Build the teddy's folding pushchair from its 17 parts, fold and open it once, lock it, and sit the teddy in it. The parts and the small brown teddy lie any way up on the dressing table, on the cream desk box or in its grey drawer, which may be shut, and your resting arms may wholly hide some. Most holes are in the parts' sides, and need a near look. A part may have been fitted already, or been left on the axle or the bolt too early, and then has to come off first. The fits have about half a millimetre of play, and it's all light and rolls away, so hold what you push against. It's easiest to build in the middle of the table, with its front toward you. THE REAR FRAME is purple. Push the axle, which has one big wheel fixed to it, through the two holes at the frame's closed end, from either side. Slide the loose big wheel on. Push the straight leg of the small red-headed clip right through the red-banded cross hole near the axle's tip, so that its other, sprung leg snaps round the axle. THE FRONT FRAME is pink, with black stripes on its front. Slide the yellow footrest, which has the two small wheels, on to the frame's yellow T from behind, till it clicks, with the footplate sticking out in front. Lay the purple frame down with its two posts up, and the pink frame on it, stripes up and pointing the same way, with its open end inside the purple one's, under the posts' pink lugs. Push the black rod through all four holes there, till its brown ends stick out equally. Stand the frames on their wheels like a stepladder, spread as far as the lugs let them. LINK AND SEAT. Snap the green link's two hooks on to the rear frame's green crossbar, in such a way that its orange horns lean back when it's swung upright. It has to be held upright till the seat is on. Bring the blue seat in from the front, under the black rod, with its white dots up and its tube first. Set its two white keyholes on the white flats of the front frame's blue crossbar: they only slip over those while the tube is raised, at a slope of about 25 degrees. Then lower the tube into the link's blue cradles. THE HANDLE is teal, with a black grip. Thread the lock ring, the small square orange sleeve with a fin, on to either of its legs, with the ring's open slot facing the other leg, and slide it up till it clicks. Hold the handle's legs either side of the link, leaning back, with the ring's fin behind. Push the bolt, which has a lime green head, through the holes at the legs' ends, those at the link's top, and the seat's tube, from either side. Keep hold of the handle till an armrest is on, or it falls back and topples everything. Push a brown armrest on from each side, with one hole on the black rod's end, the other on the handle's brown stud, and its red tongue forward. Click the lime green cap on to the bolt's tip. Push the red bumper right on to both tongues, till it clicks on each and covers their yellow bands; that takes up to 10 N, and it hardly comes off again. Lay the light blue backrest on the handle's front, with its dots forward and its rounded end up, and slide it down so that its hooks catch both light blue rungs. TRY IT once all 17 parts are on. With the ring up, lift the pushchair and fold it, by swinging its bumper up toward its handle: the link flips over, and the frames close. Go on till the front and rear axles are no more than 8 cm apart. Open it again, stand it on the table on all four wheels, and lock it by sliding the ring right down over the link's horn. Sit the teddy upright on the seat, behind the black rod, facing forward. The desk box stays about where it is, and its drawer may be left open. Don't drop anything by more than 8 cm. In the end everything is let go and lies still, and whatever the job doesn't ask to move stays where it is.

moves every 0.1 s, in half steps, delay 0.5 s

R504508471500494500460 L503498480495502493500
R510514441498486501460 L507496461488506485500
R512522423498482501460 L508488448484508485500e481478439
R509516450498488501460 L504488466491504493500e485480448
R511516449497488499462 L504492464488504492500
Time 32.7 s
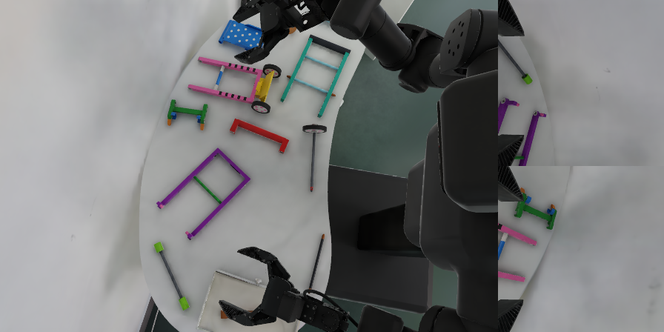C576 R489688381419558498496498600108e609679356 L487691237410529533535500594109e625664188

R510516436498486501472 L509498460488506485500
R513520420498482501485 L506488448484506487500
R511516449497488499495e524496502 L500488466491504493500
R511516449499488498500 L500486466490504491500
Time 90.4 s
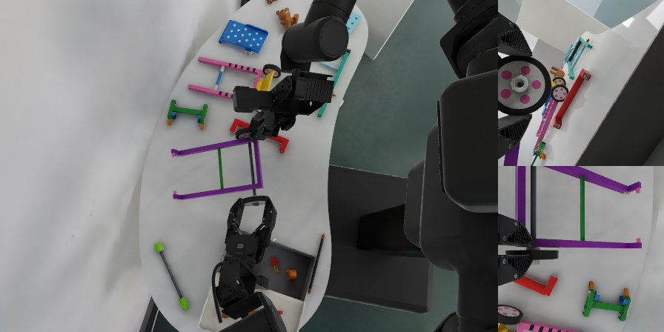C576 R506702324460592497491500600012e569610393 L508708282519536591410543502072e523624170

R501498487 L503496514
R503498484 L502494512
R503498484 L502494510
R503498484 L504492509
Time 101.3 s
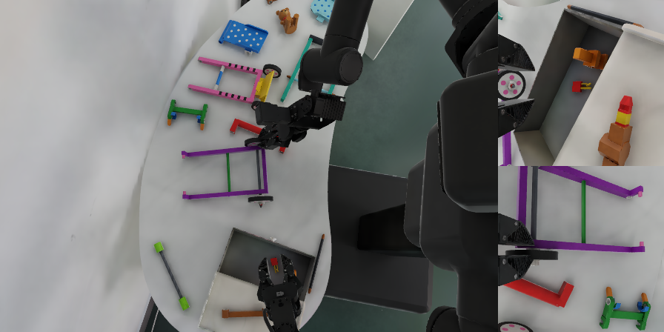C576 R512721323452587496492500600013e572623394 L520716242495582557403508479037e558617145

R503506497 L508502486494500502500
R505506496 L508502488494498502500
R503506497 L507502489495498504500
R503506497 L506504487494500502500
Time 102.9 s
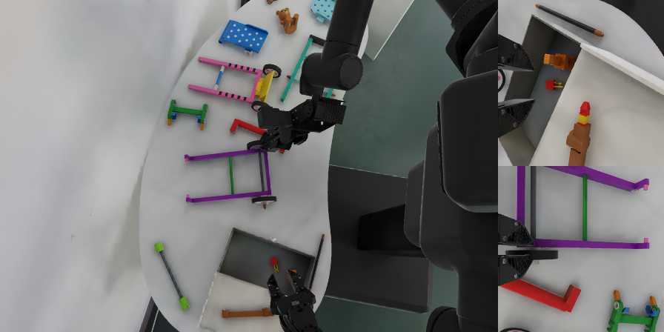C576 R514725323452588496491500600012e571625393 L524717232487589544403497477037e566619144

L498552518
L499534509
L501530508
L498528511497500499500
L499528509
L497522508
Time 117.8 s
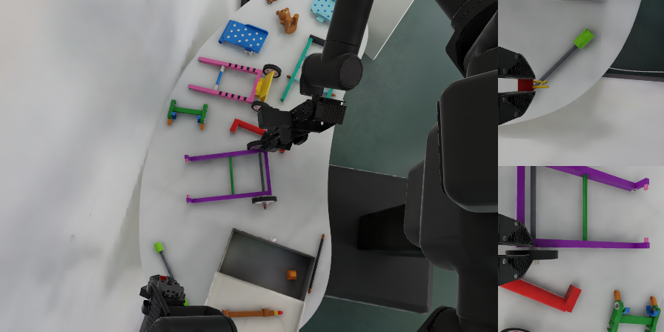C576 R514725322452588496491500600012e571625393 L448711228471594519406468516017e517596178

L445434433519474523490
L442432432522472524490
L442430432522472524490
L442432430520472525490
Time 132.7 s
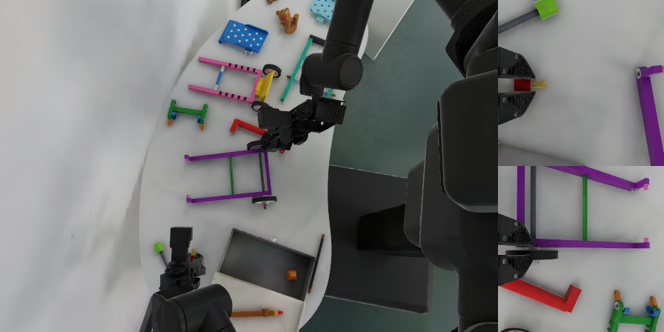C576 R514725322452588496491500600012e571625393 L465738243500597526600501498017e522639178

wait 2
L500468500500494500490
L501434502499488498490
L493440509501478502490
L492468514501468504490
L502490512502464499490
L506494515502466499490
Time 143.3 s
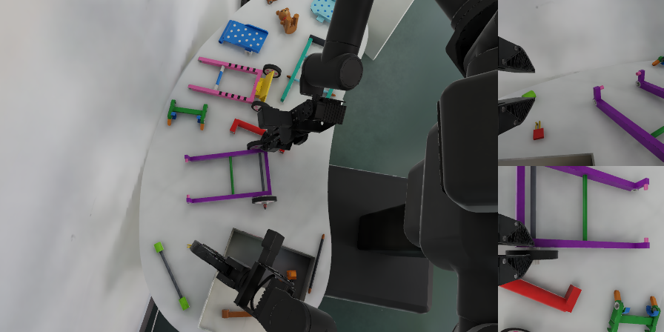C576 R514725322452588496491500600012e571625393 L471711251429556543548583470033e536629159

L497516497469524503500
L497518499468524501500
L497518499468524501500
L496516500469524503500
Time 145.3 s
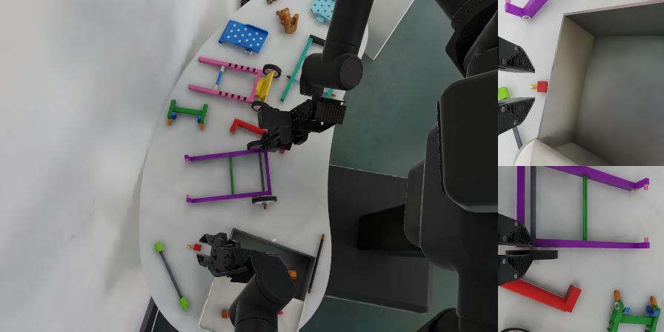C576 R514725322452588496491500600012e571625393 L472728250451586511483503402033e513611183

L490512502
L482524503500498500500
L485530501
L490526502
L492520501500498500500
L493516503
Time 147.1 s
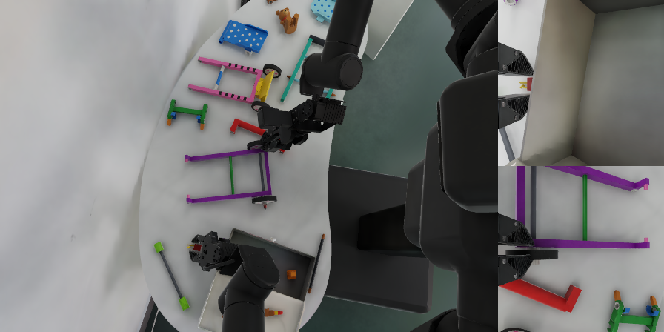C576 R514725322452588496491500600012e571625393 L465737250450586509482500402020e510616191

hold
hold
hold
L505466502503496497490
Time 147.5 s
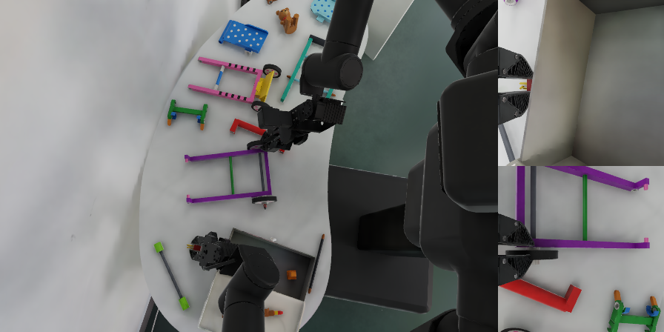C576 R514725322452588496491500600012e571625393 L465737250450586509482500402017e510616191

L510430503506492493490
L507428512513484489490
L511448517519478482490
L518466519519476478490
L515468518520476480490
L514468520520476480490
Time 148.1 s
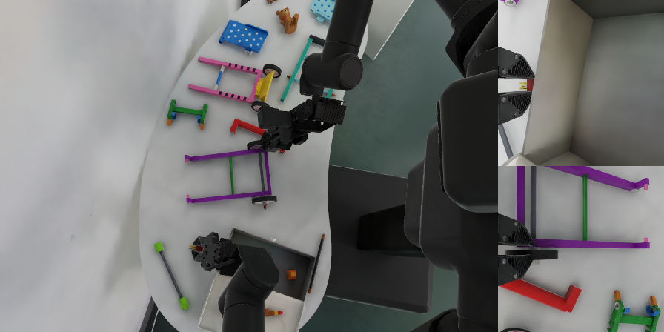C576 R514725322452588496491500600012e571625393 L468732250454588508485501401017e511613188

L516472515518474478490
L515474518518476480490
L517476517518476480490
L523482517519474478490
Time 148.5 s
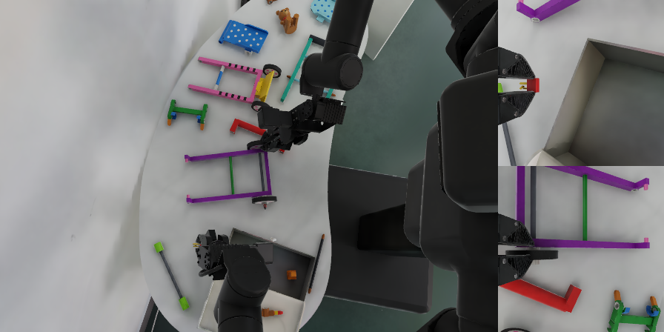C576 R514725322452588496491500600012e571625393 L472725252465593512501513401017e513609183

L526484518519474478490
L528488517518476478490
L529490519518476478490
L529492519519474478490
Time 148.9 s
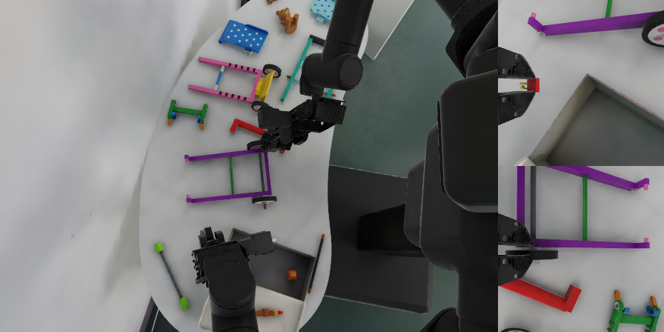C576 R514725322452588496491500600012e571625393 L476721255477596519522524405017e516609178

L529494519519474478490
L530496518518476478490
L530496518518476478490
L532496518518474478490
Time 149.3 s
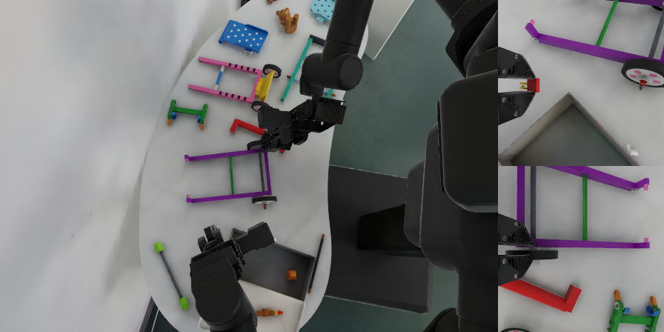C576 R514725322452588496491500600012e571625393 L482718259489595528543530415017e518611174

L532498516517474477490
L532500518517476477490
L530500517518476478490
L530500517519476478490
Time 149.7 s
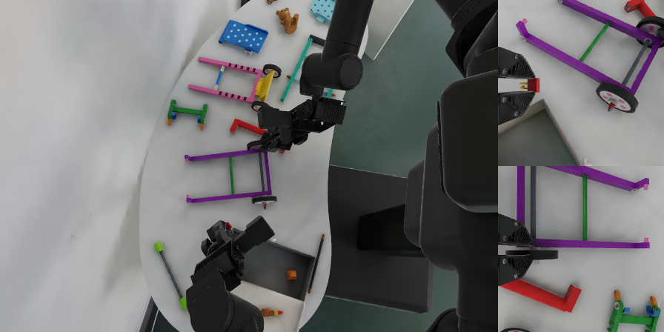C576 R514725322452588496491500600012e571625393 L489717263499592540562532429017e521614170

L532498516519476476490
L529500515517474477490
L526500514517474477490
L529500515517476477490
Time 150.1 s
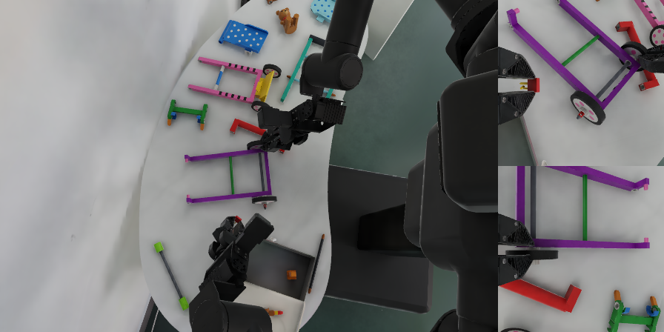C576 R514725322452588496491500600012e571625393 L495717267505585552579528446017e524617167

L526500512517476477490
L524500512517476477490
L523502510517474477490
L521502509518474478490
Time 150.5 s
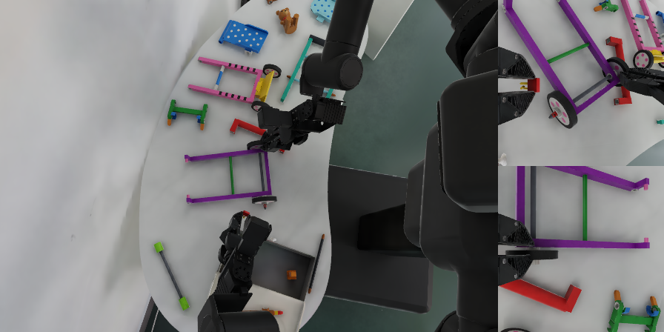C576 R514725322452588496491500600012e571625393 L502716270509576564592519465017e527621164

L522502507517476477490
L522504509517476477490
L521508509517474477490
L516508503510486486490
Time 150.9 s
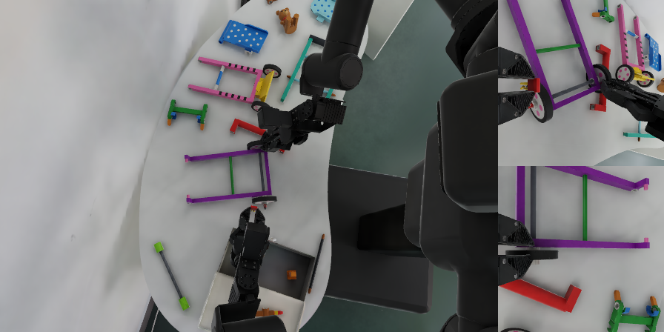C576 R514725322452588496491500600012e571625393 L507716274508566575598506484017e531625162

L509516496502494495490
L502516499
L506518500501498497490
L506516500
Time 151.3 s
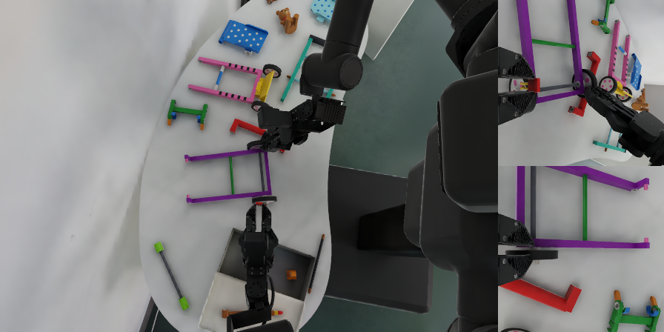C576 R514725322452588496491500600012e571625393 L511715277504554584600491502017e534628160

L504516499501498497490
L504516500501496497490
L504514499
L504508499
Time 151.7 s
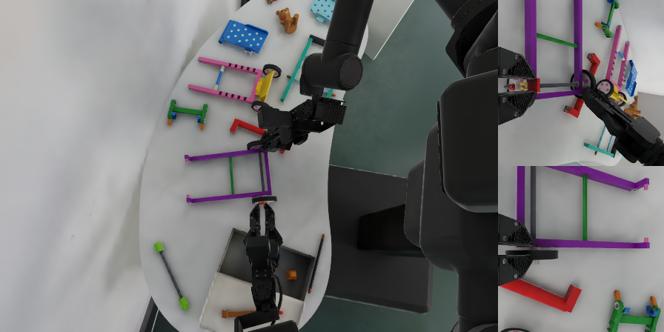C576 R514725322452588496491500600012e571625393 L513718277502551586599486506017e535631160

hold
hold
hold
hold
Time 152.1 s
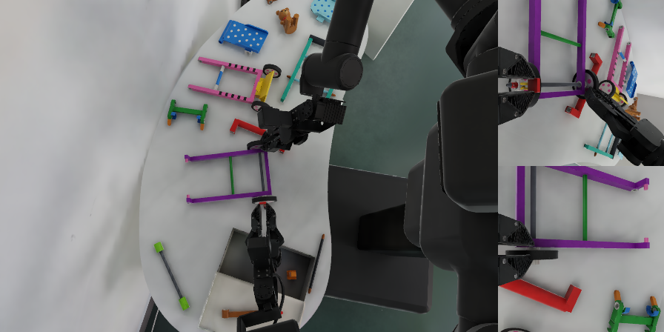C576 R514725322452588496491500600012e571625393 L514721277501550587598484508017e535633161

L499502496
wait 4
L503498501
hold
hold
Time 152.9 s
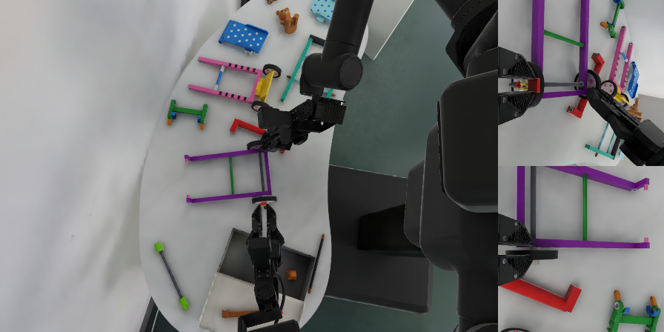C576 R514725322452588496491500600012e571625393 L514721277501550587598484508017e535633161

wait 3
L500504500501500497490
L500508500
L500510500
L503510501
L502510499501500497490
L502510499
L502516499
L504518500
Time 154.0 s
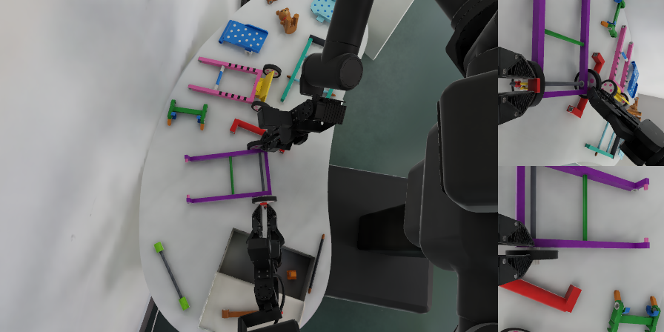C576 R514725322452588496491500600012e571625393 L514722277501549587598483508017e535634162

L504518500
L504516500
L504518500
L504518500
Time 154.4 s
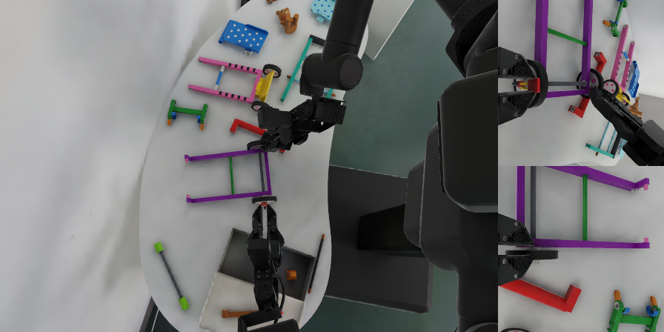C576 R514725323452588496491500600012e571625393 L515724277502549587598482508017e534635162

L502512499
L502506499
hold
hold
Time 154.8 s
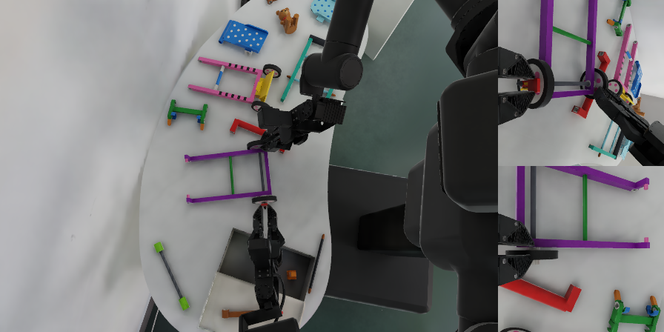C576 R514725323452588496491500600012e571625393 L515727277502549587598482508017e534636163

hold
hold
hold
hold
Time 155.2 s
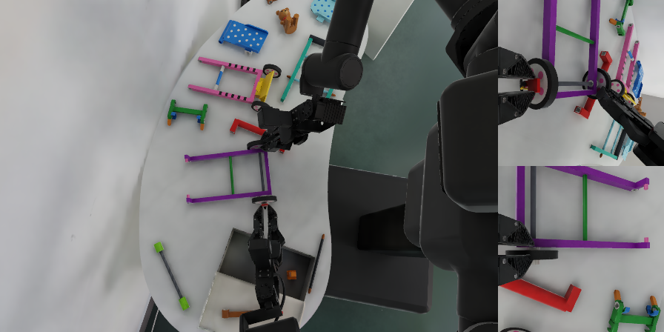C576 R514725323452588496491500600012e571625393 L516728277502549587598482508017e534637164

hold
hold
hold
R500500500500500500517 L502502499499500498514
R500500500500500500517 L502502499499500498505
R500500500500500500514
R501500502500500500506
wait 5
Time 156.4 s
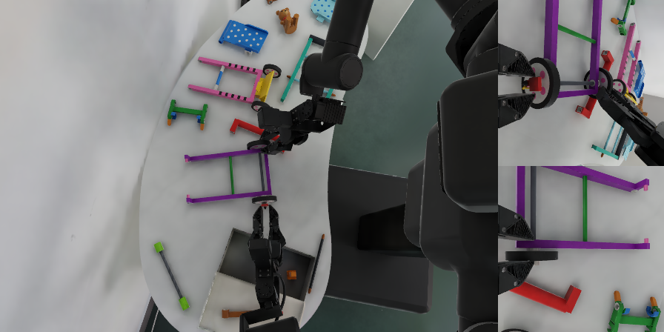C576 R514725322452588496491500600027e571625393 L516729277502549587598481508022e534637164

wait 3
R507486502 L497486497
R513474501 L495472493
R522454502 L489450487
R531440503 L487432482
R512458532500506500500 L488452490
R490482559500512500500 L494480500
R483496573500516500500
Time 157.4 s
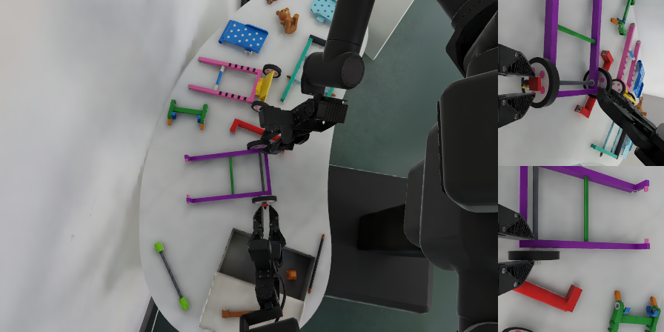C576 R515723323452588495491500600028e573624394 L516727277502549587598481508022e534636163

R481498574499516498500
R481498575499514498500
R480496576502514499500
R482498577502514499500
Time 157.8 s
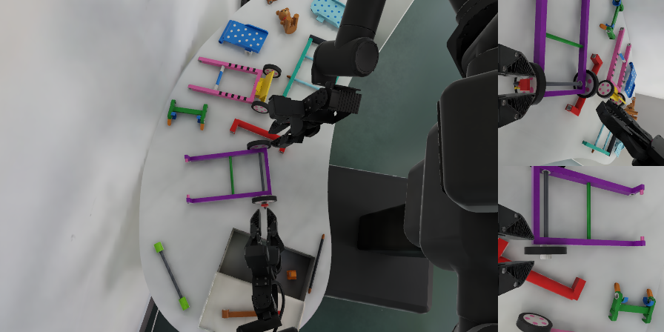C576 R519716326453588496493500600028e580620397 L514718274502549587598481508022e537631159

R481498575500512500500
R481496575500512500500
R481498575499512498500
R481500575499512498500
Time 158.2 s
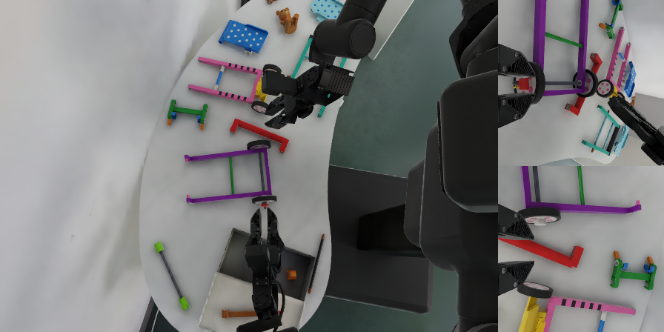C576 R517716340454589501502501600028e589617400 L514718274502549587598481508022e537631159

R481502575502512499500
R483508573502512499500
R483514573499514498500
R485516568499512498500
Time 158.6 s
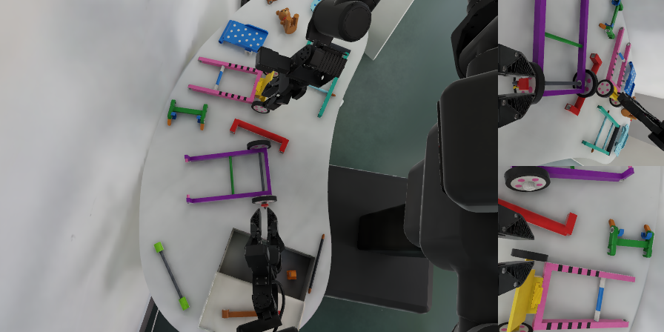C576 R514716355456589504510501600028e596615402 L514718274502549587598481508022e537631159

R489508545500508500500
R491510533500506500500
R490514531500506500500
R493516533502508499500
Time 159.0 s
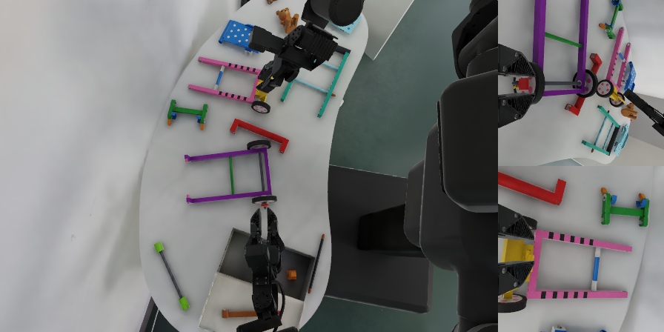C576 R512718369457590507517500598028e599614402 L514718274502549587598481508022e537631159

R496514523502506499500
R498512518
R497512516499504498500
R497510516
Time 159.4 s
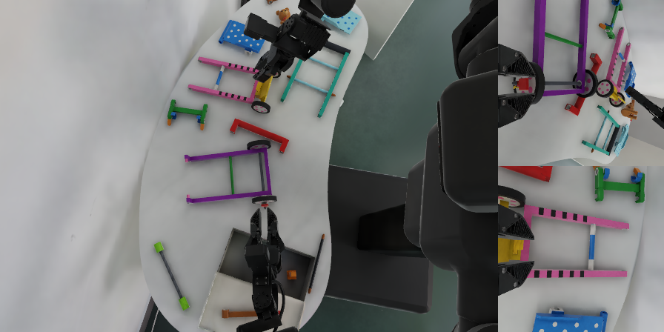C576 R510720377458590509523501597028e599614402 L514718274502549587598481508022e537631159

R496510512
R499510513499504498500
R498508511
R498504507
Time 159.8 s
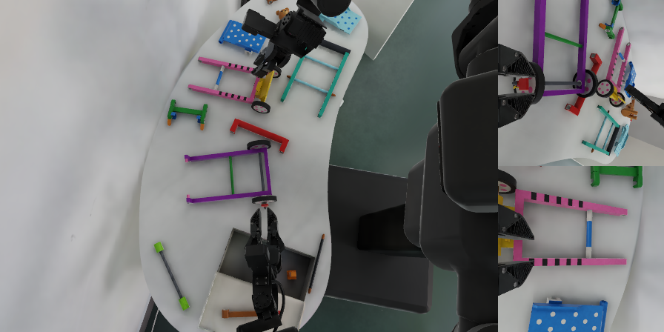C576 R509722382459590511526500597028e598614402 L514718274502549587598481508022e537631159

hold
hold
hold
R493518503
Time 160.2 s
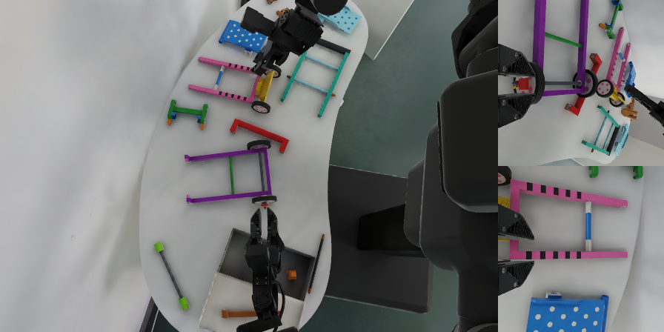C576 R508724385460591512528500596028e597615402 L514718274502549587598481508022e537631159

R486530503
R488532502
R490524502
R493518503
R494516502
R494516502
